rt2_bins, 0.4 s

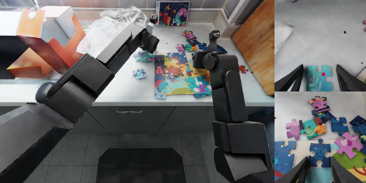R 631 -262 17, 78 -1 -63, -1 -100 0, 43. L 720 -41 13, 52 -39 -76, -60 -80 0, 61. Base. Camera 219 25 430, 50 0 -87, -1 -100 0

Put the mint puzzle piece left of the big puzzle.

0 128 128 128 128 128 128 164 127 130 125 128 129 128 137 128 128 128
